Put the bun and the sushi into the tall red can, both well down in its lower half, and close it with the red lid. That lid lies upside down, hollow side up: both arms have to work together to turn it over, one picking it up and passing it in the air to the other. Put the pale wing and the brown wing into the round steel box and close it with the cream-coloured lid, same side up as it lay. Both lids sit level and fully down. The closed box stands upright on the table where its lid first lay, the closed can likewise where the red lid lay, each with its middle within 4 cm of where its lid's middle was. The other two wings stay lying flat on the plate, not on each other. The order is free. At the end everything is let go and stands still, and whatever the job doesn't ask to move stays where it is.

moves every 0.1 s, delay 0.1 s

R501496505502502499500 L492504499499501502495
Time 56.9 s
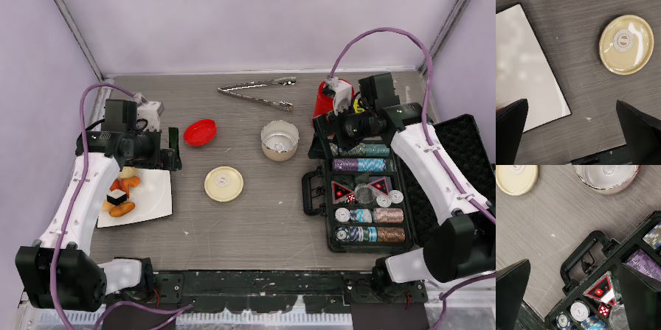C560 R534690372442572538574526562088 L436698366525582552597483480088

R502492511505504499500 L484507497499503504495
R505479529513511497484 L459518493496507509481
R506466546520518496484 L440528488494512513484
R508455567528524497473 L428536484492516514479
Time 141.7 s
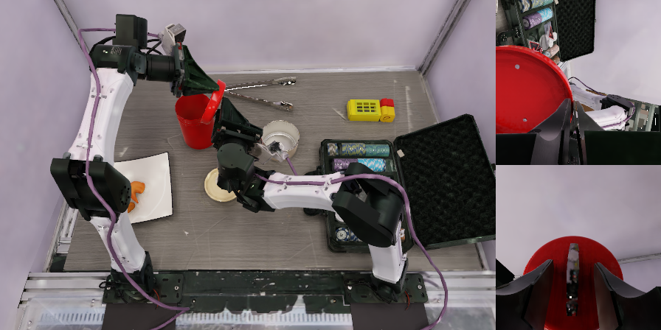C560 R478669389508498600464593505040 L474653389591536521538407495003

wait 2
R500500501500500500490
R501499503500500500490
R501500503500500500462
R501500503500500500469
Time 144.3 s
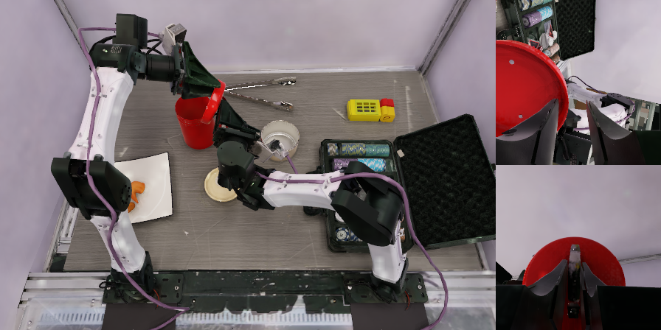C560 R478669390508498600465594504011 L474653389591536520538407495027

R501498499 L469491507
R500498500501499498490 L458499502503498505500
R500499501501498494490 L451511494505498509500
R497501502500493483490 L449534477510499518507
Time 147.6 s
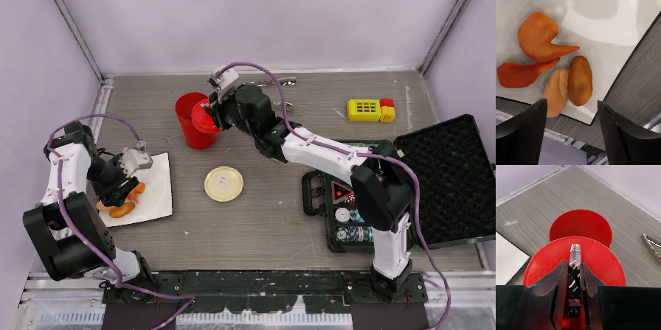C560 R463682399430520568570501571012 L402719352525596515551500414050

R499496504 L495505485496497503500
R499495504 L495504487496497503500
R499496504 L496502492497498502500
R499496504 L497501495
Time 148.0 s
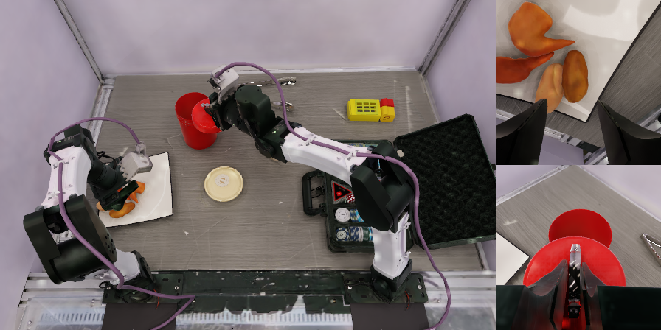C560 R463682399430520568570501571012 L401720350522597514552500415050

R499495504 L499501497
R499495504 L499501497
R499495504 L500501498
R499495504 L500501498
R499496504 L500501498
R499496504 L500501498
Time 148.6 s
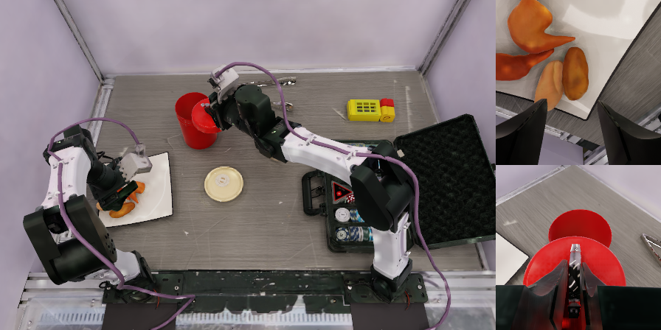C560 R462682400430520568570501571012 L401720350521597513553500415050

R500496503 L500501498
R499495502 L500501498
R499495502 L500501498
R499495502 L500501498
R499495502 L501501498
R499495502 L501501498
R499495502 L501501498
R499496502 L501501498
R499496502 L501501498
R500496502 L501501498
R499496501 L501501498
R499496501 L501501499
R497496504
R494497507503500502490
R488498514504501504490
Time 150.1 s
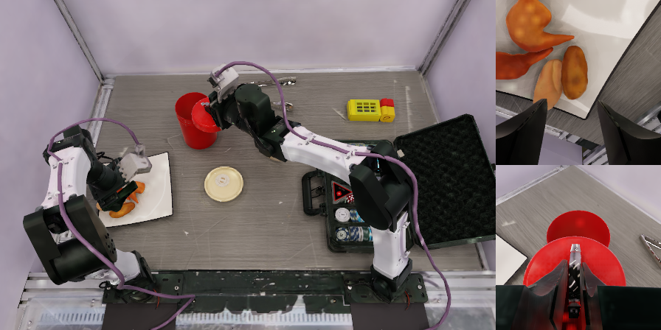C560 R462682401430519569570500571012 L401720349521597513553500415050

R483500519505501505490
R479500524506501507490
R478498526507501507490
R480496526508501508490 L502505498500502500500
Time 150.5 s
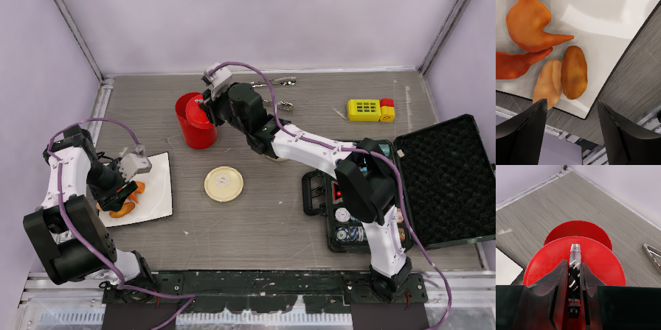C560 R458684405430517569570500571012 L401720349521597513553500415050

R480495524508501508490 L503509497500504500500
R484498519507500507490 L504519497504505502500
R486502515505500505490 L503525501509507504500
R492505509504500504490 L500521506511506505500
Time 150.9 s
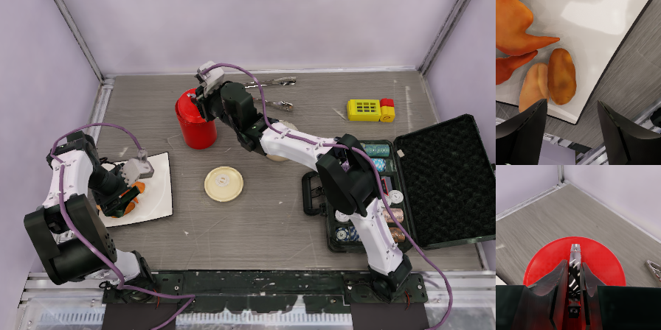C560 R451688413429510570571500571012 L402725346523597509553496415050

R495507506503500503490 L496511513513506505500
R498507503503500503490 L494502519511505504500
R499511502502500502490 L495500517509504503500
R499514502 L497500513506503502500
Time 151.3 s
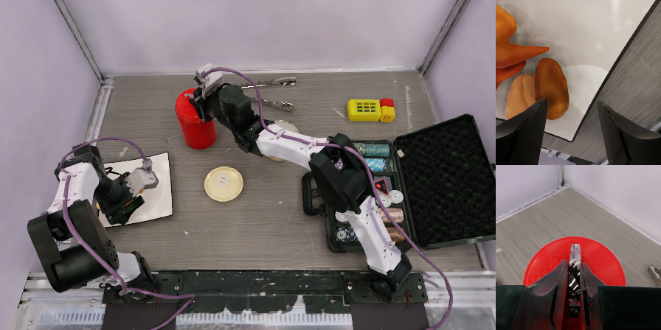C560 R449690415429507570570500571012 L402730345521597513551500414050

R499517502 L498501510504503501500
R499518502499501499490 L499502508502503501500
R499519503498501498490 L499503507501503500500
R499520504497501497490 L499504507501503500500
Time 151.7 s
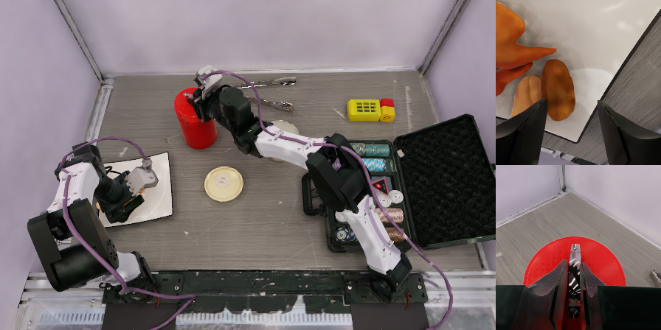C560 R448691415428504570570500572012 L402730346521597514551502414050

R499519505497501496490 L499503507502503500500
R498517505496501495490 L500502507502503500500
R498518504494501494490 L500502506501503500500
R499519504493501493490 L500503505500503500500
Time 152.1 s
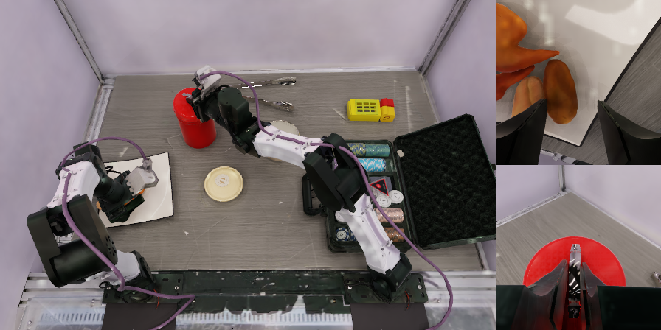C560 R447692417428504570570500572012 L402732346521597514551501414050

R499520504493501492490 L500504505
R499520504492501492490 L500503505
R499520504492501491490 L500502505501503500500
R500521503491501491490 L500502505
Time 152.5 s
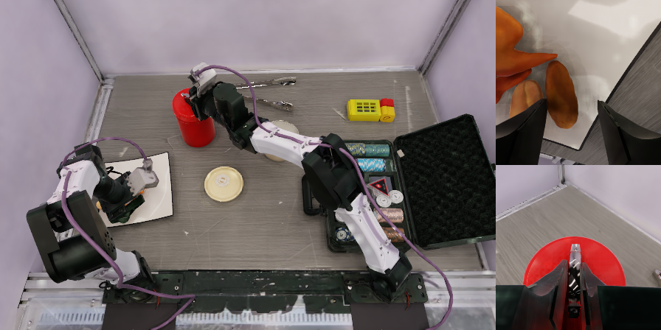C560 R445693418429510569570500572012 L402733346522597512551499414050

R500522502490501490490 L500502505500503500500
R502522501491501491490 L500501506
R503524499492501492490 L500500506501503500500
R505524498494501493490 L500498507502503501500
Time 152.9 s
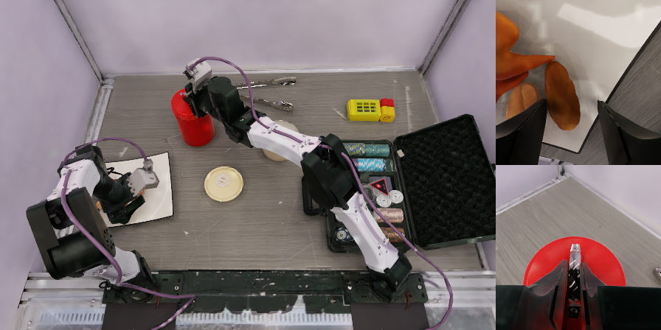C560 R444693419429516569570500572012 L402734346522597510551497414050

R505524497495501494490 L500498507502503501500
R505524497495501495490 L499498507502503501500
R505524497494501495490 L499498507502503501500
R505524497494501495490 L500498507502503501500
R505524497494501495490 L500498507502503501500
R505524497495501495490 L500498507502503501500
R505524497495501495490 L499498507502503501500
R505523497495501495490 L499498507502503501500
R505523497495501495490 L499498507502503501500
R505523497495501495490 L499498507502503501500
R505523497495501495490 L499498507502503501500
R505523497495501495490 L499498507503502501500
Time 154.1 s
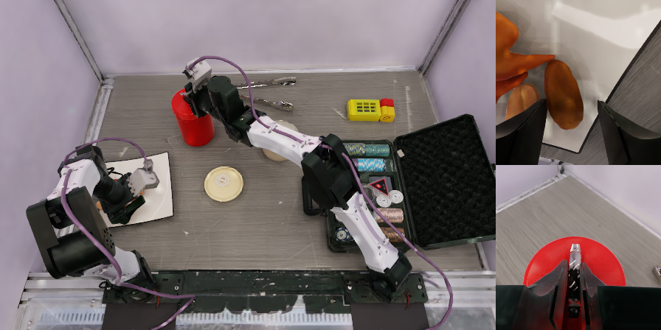C560 R444694419429517569570499572012 L402734346522597509550497414050

R505523497495501495490 L499497507503502501500
R504523497495501495490 L499498506
R504522497494501495490 L499498505
R504521496494501495490 L499498504
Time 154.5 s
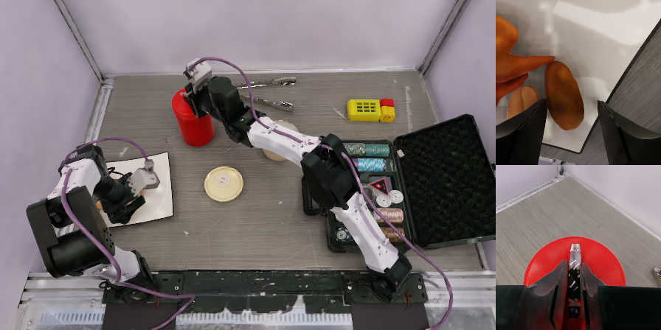C560 R444694419429516569570499572012 L402734346522597509549497413050

R504521496494501495490 L500498504
R504522496494501495490 L500498504
R504521496494501495490 L499498504
R504521496494501495490 L499497504
R504521496494501495490 L499498504
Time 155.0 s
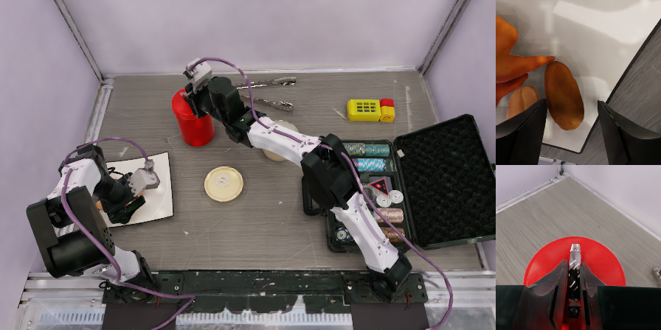C560 R444694419429515569570499572012 L402734346522597509549497413050

R504521496494501495490 L499498504
R504521496494501495490 L499497505
R504521496493501495490 L499498504
R504521496493501495490 L499498504
R504521496493501495490 L499497504
R504522496494501495490 L500497504502500500460
R504522496494501495490 L500498503502500500460
R504522496494501495490 L500498504502500500461
R504522496493501495490 L500498503502500500465
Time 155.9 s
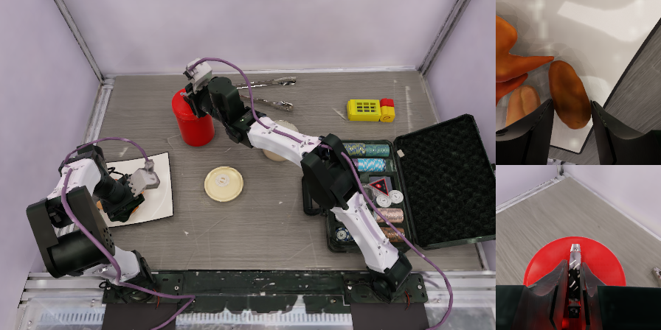C560 R444694419429515569570499572012 L402734346522597509549497413036

R504516496494501495490 L500498503502500500465
R504510495495501496490 L500498503502500500465
R504505495495501497490 L500498503
R504501495496501497490 L500498503
R505501495496501497520 L500498503
R504501495496501497520 L500498503
R504501496496501497518 L500498503
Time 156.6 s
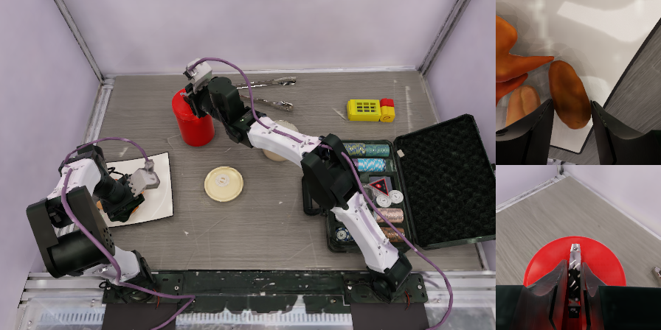C560 R444694419429516569570499572012 L402734346522597509549497413036

R503499496496500498500 L500498503
R502499495497500498500 L500498503
R502499495497500498500 L500498503
R502499495497500498500 L500498503
R502500495497500498500 L500498502
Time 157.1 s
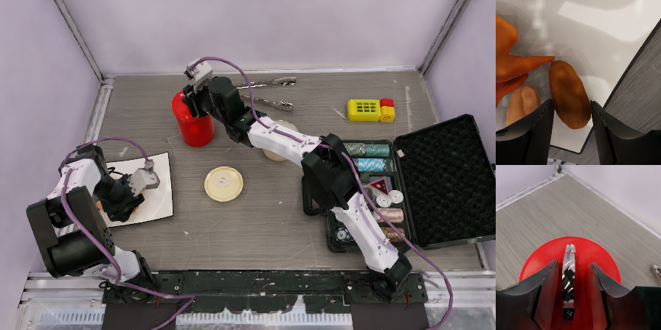C560 R445694420430517570571499571030 L402734346522597509549497413036

R502499495497500498500 L501498501
R503495495497500498500
R503491494498500499500
R505478493499500501500 L502495499
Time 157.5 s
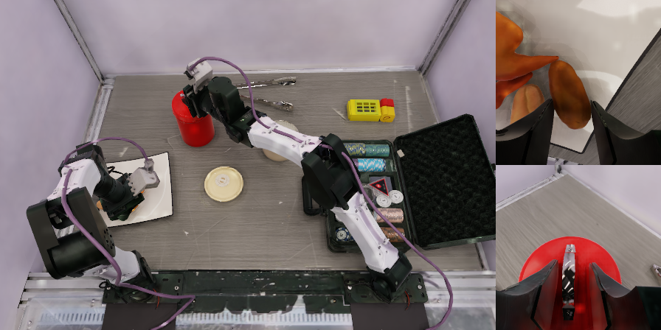C560 R445694420430517570571499571030 L402734347522597511549499413036

R507465492501500502500 L502490499
R512452486503500504500 L501474500
R516438482505500506500 L501460500
R526429475507500508500 L511453501499500499490
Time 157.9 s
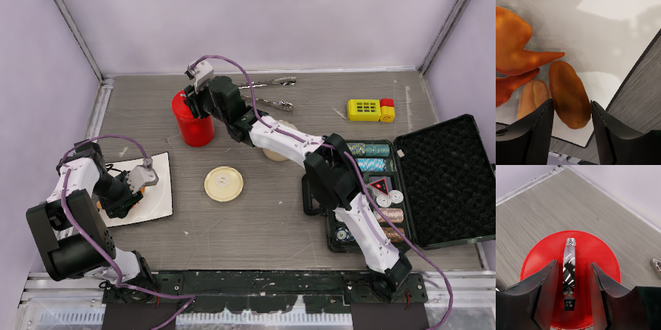C560 R447694418431521569571500571030 L401730349521597513549501413036

R531420472510500510500 L522455500498499499490
R545418475509502509500 L545469505496496499490
R553416483509504508500 L560481511496492500490
R568427493506506504500 L570490519497488501490
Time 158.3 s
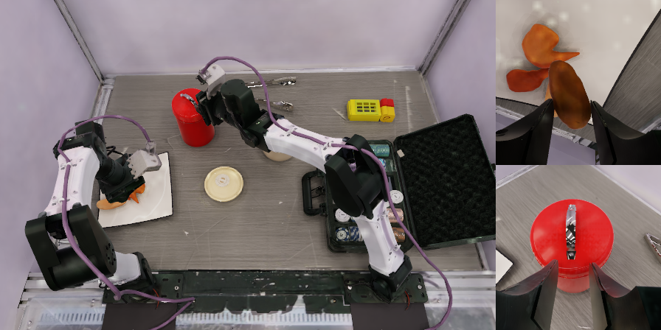C560 R456692409432527568571500571030 L406717353520596517545507411036

R579444498501508498500 L570494525500483502490
R584463494496508493500 L567495533503480502490
R584475488493507490500 L566497540505478502490
R580484476491505490505 L567496544507478500490
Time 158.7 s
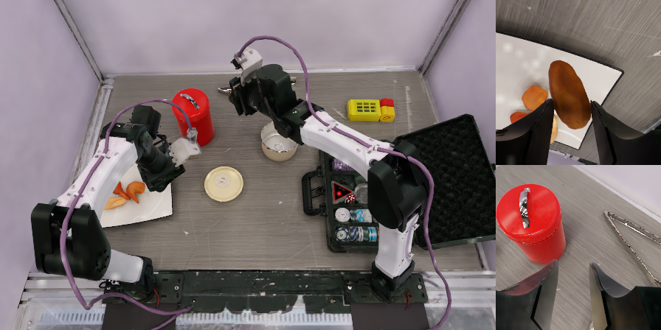C560 R483681409442534574579498562030 L434714360520597517546506411036

R577487468490504490505 L568496547508478498490
R575489461489503491500 L569495548510478496490
R572489458489503492500 L570495548510479494490
R569492453489503493500 L572495548510480492490
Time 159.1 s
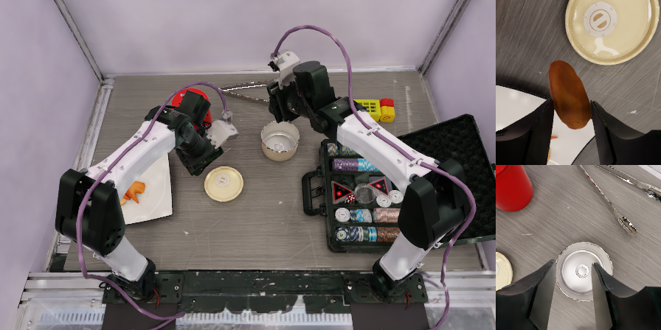C560 R510684400455553571583497555035 L458712372520595525555510417036

R565496449488503493500 L573495549510481490490
R557498448489503494500 L574495549509482488490
R550498449490502495500 L574495549508483487490
R538497456492501497500 L568495545507485487490
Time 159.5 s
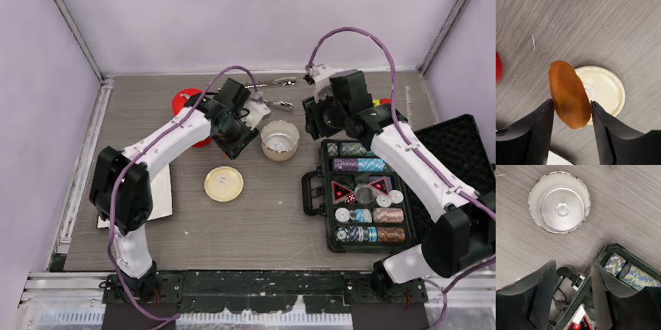C560 R530687387465567565587498550035 L479711382525591533564510424036

R529495463494500498500 L563495542506486486490
R518492474497499500500 L551497535505488488490
R511491482499499501500 L542498530504489489490
R505489490 L530499524503491492490
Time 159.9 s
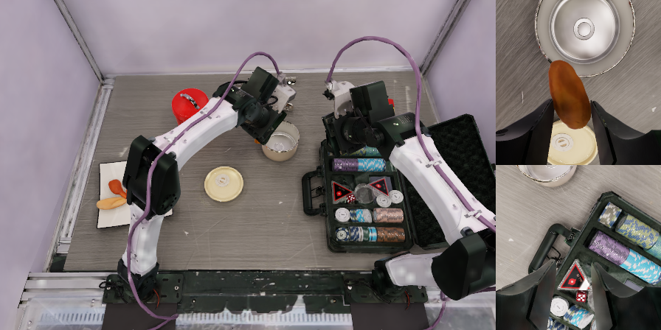C560 R543691373472578556589499546035 L502710394534585540572504430036

R501486495504498502500 L523500519502492493490
R497484500506498503500 L515500515502494495490
R496482503507497503500 L510501512502495497490
R495482505508498503500 L507502510502495498490
